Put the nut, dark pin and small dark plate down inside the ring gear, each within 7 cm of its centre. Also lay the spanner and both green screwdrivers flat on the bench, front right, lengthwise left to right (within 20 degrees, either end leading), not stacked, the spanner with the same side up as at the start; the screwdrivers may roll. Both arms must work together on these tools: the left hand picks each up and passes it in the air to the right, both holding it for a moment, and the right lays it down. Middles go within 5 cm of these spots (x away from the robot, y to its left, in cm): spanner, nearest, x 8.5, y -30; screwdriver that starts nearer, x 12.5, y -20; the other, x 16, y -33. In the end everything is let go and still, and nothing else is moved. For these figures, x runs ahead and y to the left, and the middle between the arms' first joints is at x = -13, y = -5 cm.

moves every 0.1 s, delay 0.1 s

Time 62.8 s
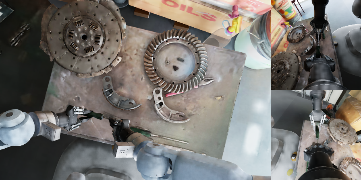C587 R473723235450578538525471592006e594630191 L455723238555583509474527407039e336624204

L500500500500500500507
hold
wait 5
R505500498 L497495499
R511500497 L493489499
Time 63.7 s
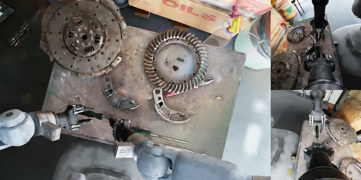C587 R474723235450578538525471592006e595628189 L454723238555583509474527407046e336621203

R526500493 L481476500
R537499490e520473470 L471467502
R552502488497500501494e523467454 L455472511492498497500
R558501487494500502494 L445481517483496494500
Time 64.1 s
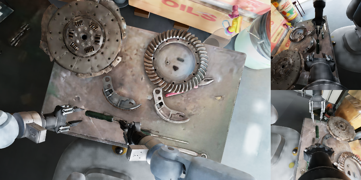C587 R487723231448578536524473593006e601621177 L445712236558581502474521406046e333609197

R566504490493501502494 L438491530485494495500
R565503491494501502494 L443494530487495496500
R567505492494501502494e506489441 L460497521491497498500
R566504492494501502494e502494448 L473498518496497499500
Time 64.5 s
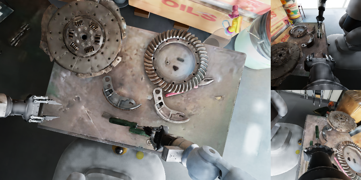C587 R512724225445579527524484596006e606611156 L424709245563577490480503402046e332600193

R567505494494502502494 L489499507
R566504493494502502494 L495500504
R565513495495501502494
R562522495495501502494
